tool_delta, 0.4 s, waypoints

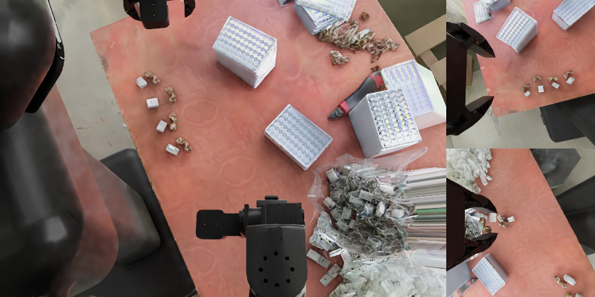R 101 866 72, 13 99 3, 0 -3 100, 53. L -132 819 527, 0 100 0, -100 0 -10, 94. Camera 952, 0 96 27, 100 0 0

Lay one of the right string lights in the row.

R625593502494524527494 L500500500500500500499
